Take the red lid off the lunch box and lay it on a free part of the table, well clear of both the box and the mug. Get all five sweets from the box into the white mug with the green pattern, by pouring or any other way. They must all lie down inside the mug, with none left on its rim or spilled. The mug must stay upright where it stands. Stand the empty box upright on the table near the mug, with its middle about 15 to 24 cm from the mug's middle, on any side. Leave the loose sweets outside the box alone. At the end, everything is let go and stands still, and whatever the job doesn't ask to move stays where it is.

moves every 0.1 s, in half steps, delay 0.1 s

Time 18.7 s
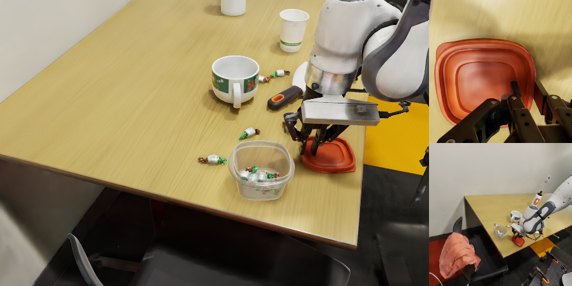C540 R549648420494600504400494500022e610489401

R501498498501500498510
hold
hold
hold
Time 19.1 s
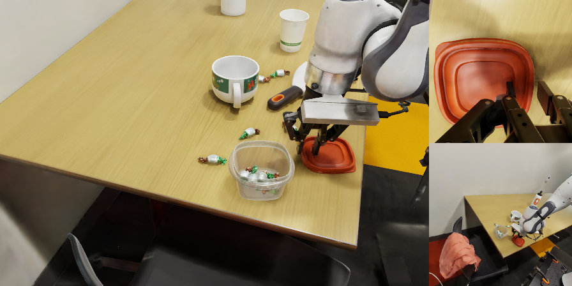C540 R549648420494600504400494500032e610489401

hold
hold
R504498501
R503498503
R503498503
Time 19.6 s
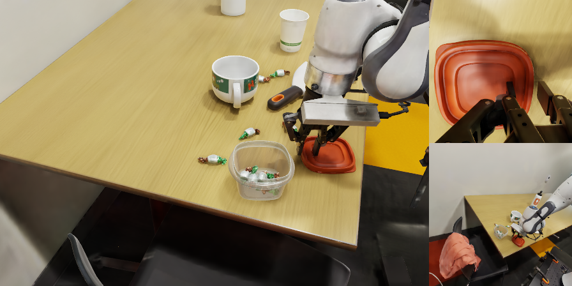C540 R549648420494600504400494499032e610489401

R501474502498502499510
R500448500496502501510
R497428495482500499508
R496414491467500499500
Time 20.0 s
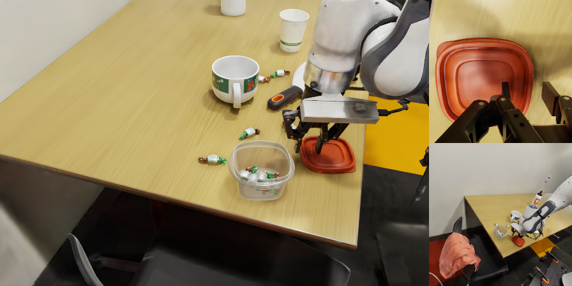C540 R549647420495600503400495500042e611488402

R492408490454498500500
R487408494449496503500
R482412491449496503500
R476420483449496505500
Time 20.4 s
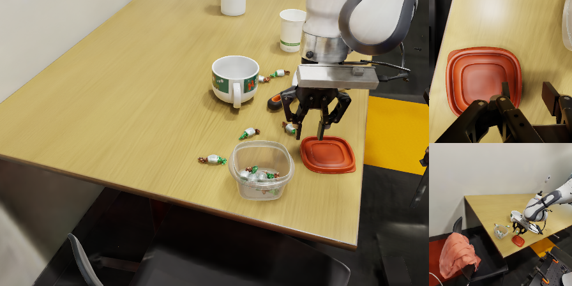C540 R548635418497598482400498502042e619482410

R468428473448496502500
R463432469447496504500
R457438467447496504500
R452444470449496505500
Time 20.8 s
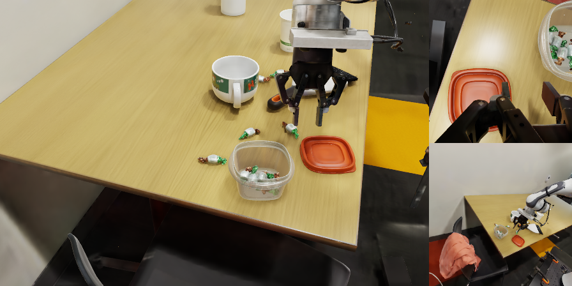C540 R544624414498590457400499501042e624481417

R451458474451498503500
R451470476456498502500
R462488487468500502500
R472500496481500503500
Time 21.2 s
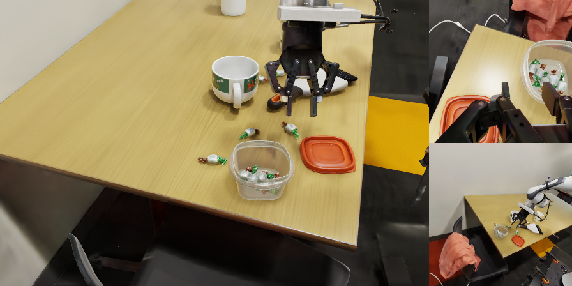C540 R539616409499579438400499500042e624484422

R483506502489502503500
R489504503495502503500
R493502504
R494500507
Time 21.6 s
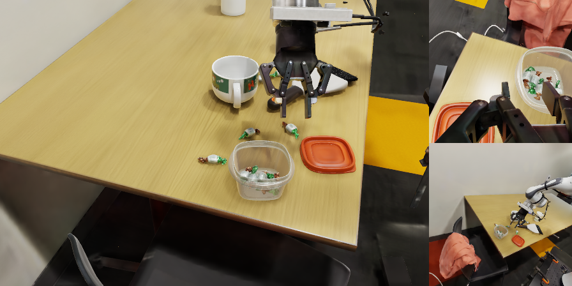C540 R537616408499575434400499499042e622486424

R496502507
R498504508
R499506504
R499504502
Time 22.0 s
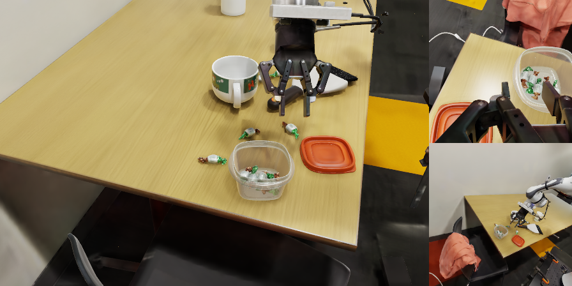C540 R536616409498575433400498500042e622487426

hold
hold
hold
hold
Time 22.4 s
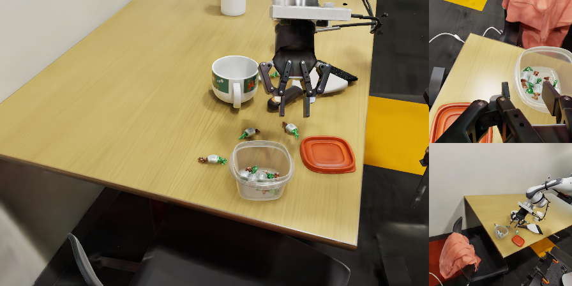C540 R536616409498574433400498500042e622487426

hold
R498526485
R496552468
R498552468
R499564458
R500566456
R499562458
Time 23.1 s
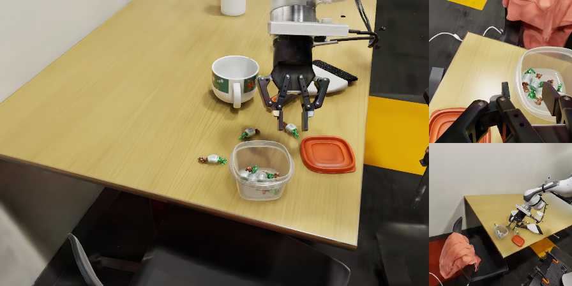C540 R536623404499574433400498500042e619490427

R501552465
R502544469
R503536476
R501532480
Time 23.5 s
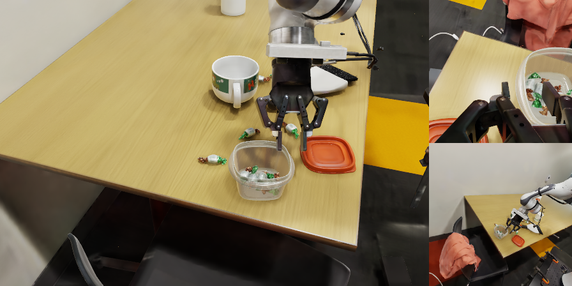C540 R535630399499574433400498500042e616494427

R501528482
R502522486
R502520486
R502518486
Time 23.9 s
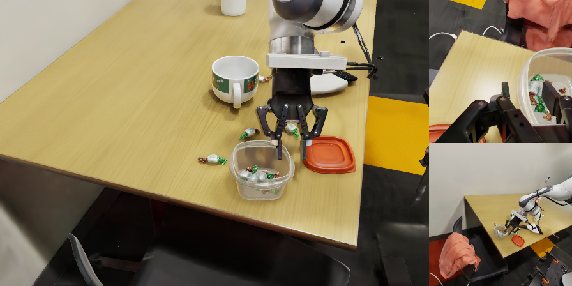C540 R535634397499574433400498500042e614496427

R500518485
R502518486
R502516486
R501514488
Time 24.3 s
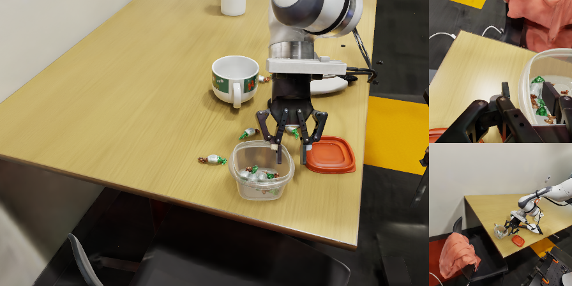C540 R535635396499574433400498500042e613497427

R503510490
R502508494501500502460
R501506496501500502460
R501506496502502501461
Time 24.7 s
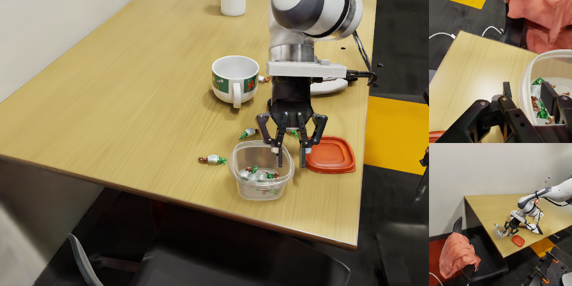C540 R535636395499574433400498500034e613498427

R503506497502502501471
R503506497502502501482
R505506497502500501486
R507506498502500501487
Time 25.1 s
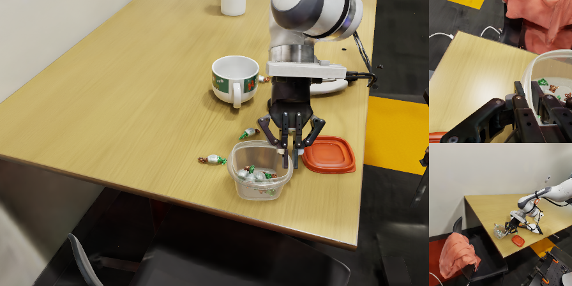C540 R535636395498574433400497501014e613498427

R507504498502500499487
R507504498
R506504500
R506504500
R506504500
R508504500
R508504500
R508504500
R508504500
R508504500
R508504500
R508504500
R508504500
R508504500
R508504500
R508504500
R508504500
R508504500
R507480512
R506458524
R502430561512492495490
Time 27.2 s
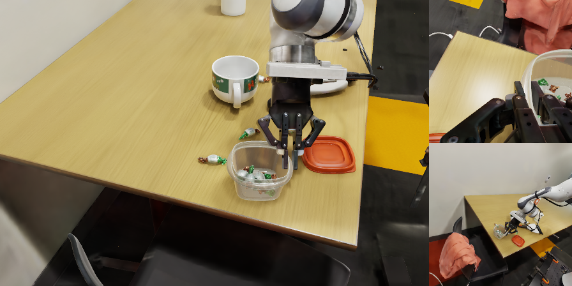C540 R534636395497574433400497501014e613497427

R499404593522484489490
R500394606527478485490
R497396607528478483490
R499410601526480482490
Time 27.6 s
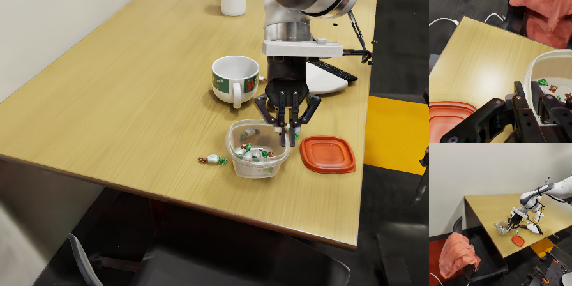C540 R533628406502580440400498494014e615493424

R504438574519486484490
R506448576519486483490
R508452583520484481490
R506448597524482480490
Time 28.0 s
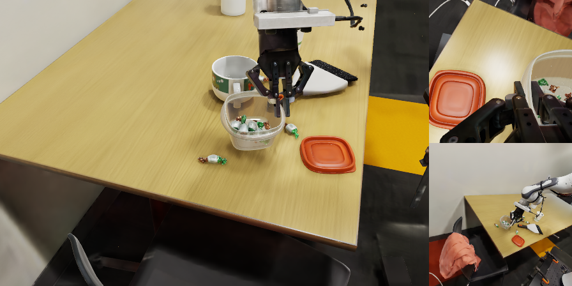C540 R532620416509586449401502486014e617490421

R503452580519488483490
R502452584521488483490
R502454590522486481490
R503450602526484480490
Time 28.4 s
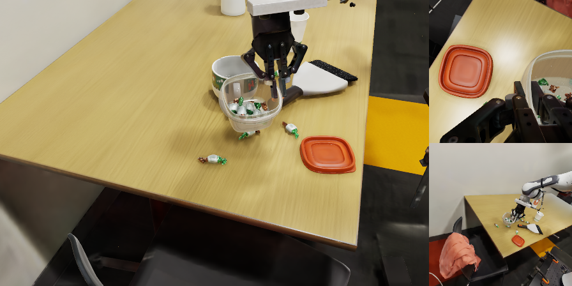C540 R531615426516590458402507479014e616490421

R501460585522488481490
R500462591522490481490
R500466598524488480490
R499466610527486478490
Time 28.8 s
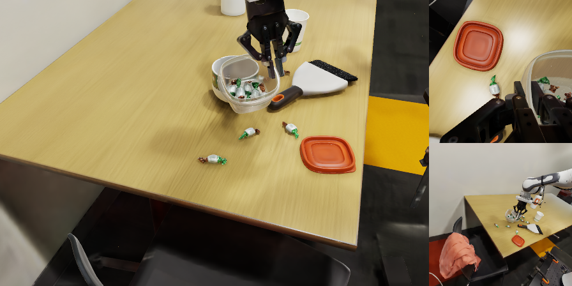C540 R531609436522592469405513473014e615490420

R500470591522490481490
R499470595522490481490
R499468601524488482490
R499466616528486481490
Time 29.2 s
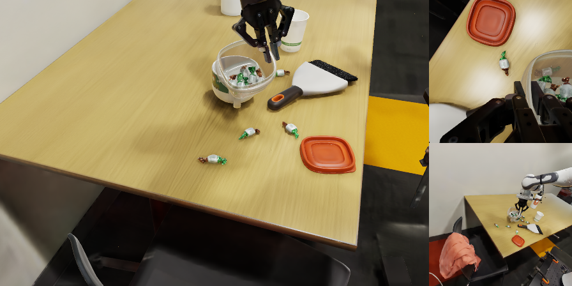C540 R530606447528594479407520468014e612493420

R501470596523488484490
R501470600524488482490
R502470606524486482490
R500466618528484481490
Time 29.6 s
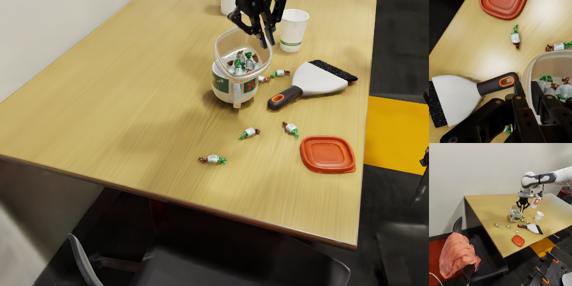C540 R528603458532594491411528465014e609497420

R502470598523488484490
R503472602524488482490
R503472609526486480490
R502470621529484479490
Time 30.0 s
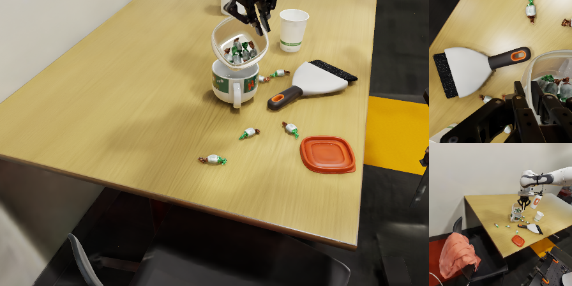C540 R527600469536593503415535461014e606502421

R503474601524488482490
R503476602526490482490
R504478605526488482490
R505478609528488483490
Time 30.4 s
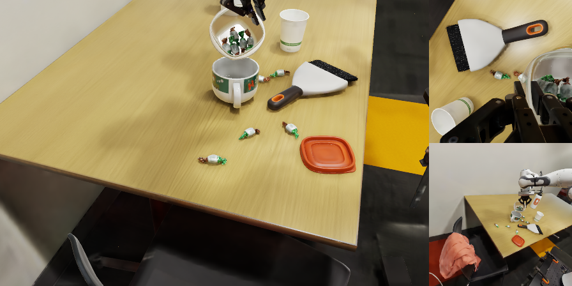C540 R525599481540590516420542458014e603508421

R505480601525490484490
R508484589523492484490
R510488577521494485490
R510490567518496486490
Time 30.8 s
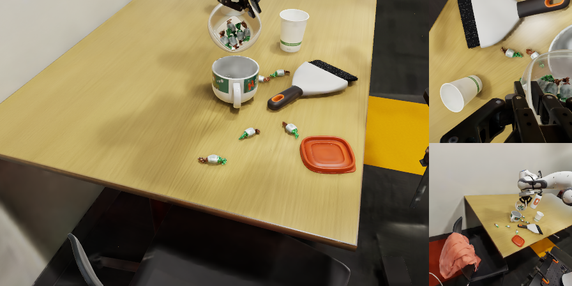C540 R524599492541587526424549457014e600514422

R511488559516498488490
R512486555516498488490
R512484553515500490490
R515484552515500490490
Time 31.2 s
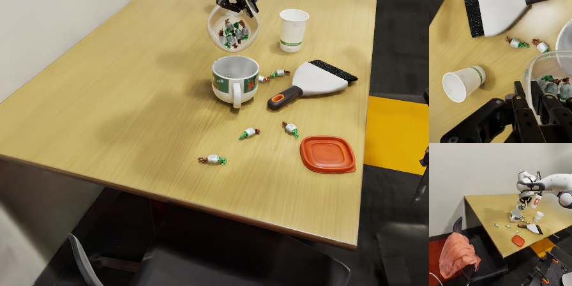C540 R523601496542585531426552457014e599518423

R515484550513500489490
R516484548513500489490
R515482544513500491490
R517480538511502491490
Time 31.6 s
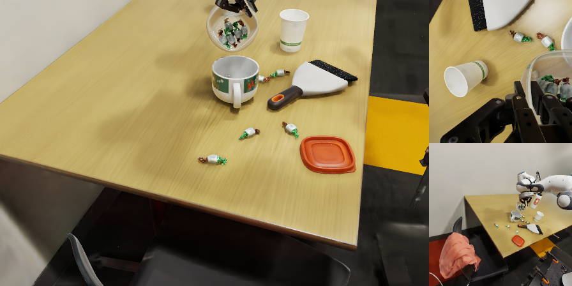C540 R523602499543584534428554457014e598520423

R518478534510502492490
R518476532508504492490
R518476532508504492490
R518476532508504492490
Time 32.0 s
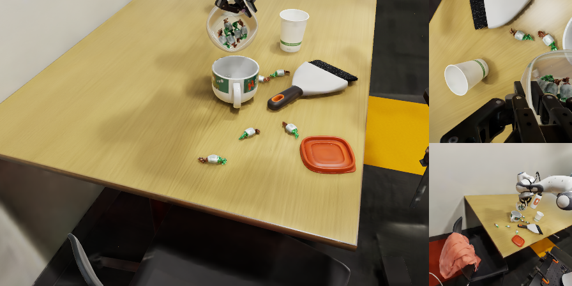C540 R523602500543583535428555457014e598521423

R516482525508504494490
R512488518505502497490
R506496510
R503498503e501504504
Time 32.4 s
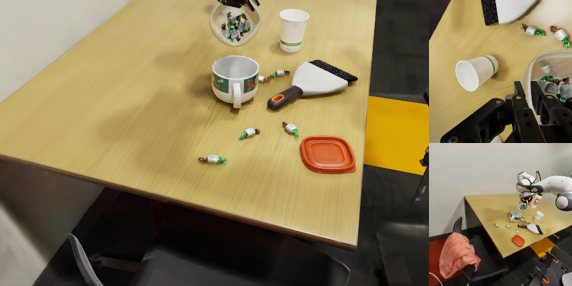C540 R524600503546580538430559460014e598523423

hold
hold
R499502496
R499502496
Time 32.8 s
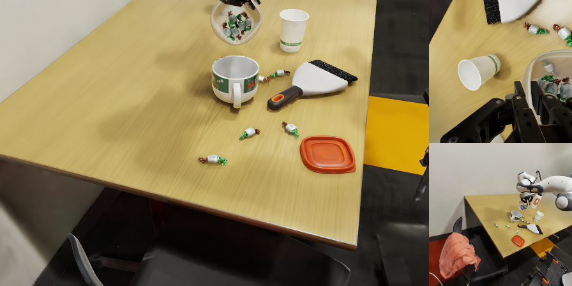C540 R525599504546580538430559460014e598523424

R499502496
hold
hold
hold
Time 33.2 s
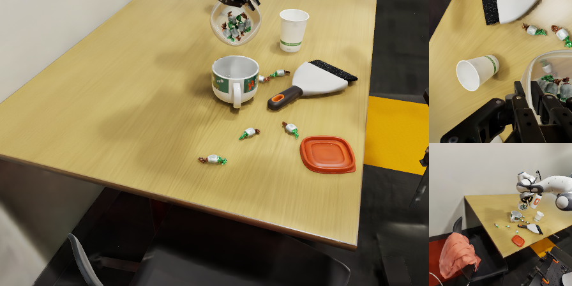C540 R525600503546581538430559460014e598523424

hold
R501500490513502499490
R501500480525502499490
R499504465540500499490
R499504450550498499490
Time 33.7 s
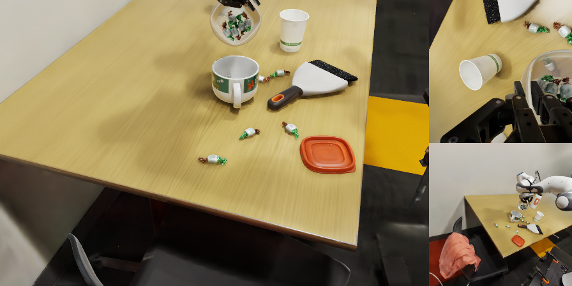C540 R524600503547578542429561465014e597522422

R505502445554496500490
R511498445554496500490
R519496453552498500490
R521496462548498501490
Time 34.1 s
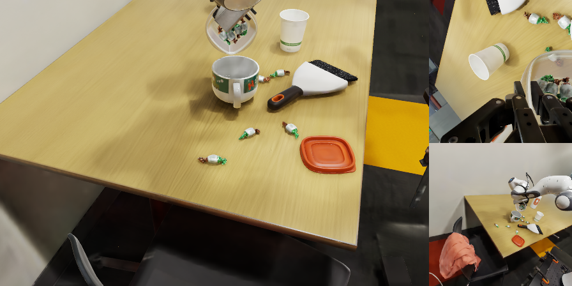C540 R522602495547564561430569482014e595518412

R521496470543498502490
R518496474541498503490
R515496475539498502490
R513496477539498500490
